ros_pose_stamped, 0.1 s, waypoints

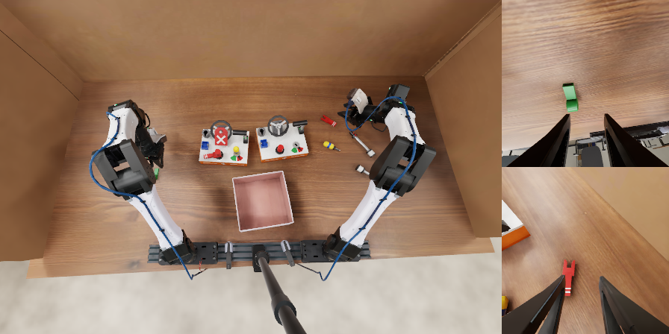R 526 -349 97, 54 56 -63, 79 -60 15, 39. L 320 387 59, -41 -6 -91, -9 -99 11, 38. Camera 31 33 899, 31 -1 -95, -2 -100 0
right_pose: {position: {x: 0.5258, y: -0.3492, z: 0.0969}, orientation: {x: -0.794, y: -0.428, z: -0.411, w: 0.130}}
right_gripper: {position: 0.0392}
left_pose: {position: {x: 0.3200, y: 0.3866, z: 0.0589}, orientation: {x: 0.976, y: -0.056, z: -0.207, w: 0.043}}
left_gripper: {position: 0.0376}

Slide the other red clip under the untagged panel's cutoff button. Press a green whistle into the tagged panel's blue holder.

right_pose: {position: {x: 0.5178, y: -0.3471, z: 0.0629}, orientation: {x: -0.805, y: -0.415, z: -0.392, w: 0.163}}
right_gripper: {position: 0.0395}
left_pose: {position: {x: 0.3202, y: 0.3986, z: 0.0469}, orientation: {x: 0.972, y: -0.020, z: -0.231, w: 0.020}}
left_gripper: {position: 0.0384}
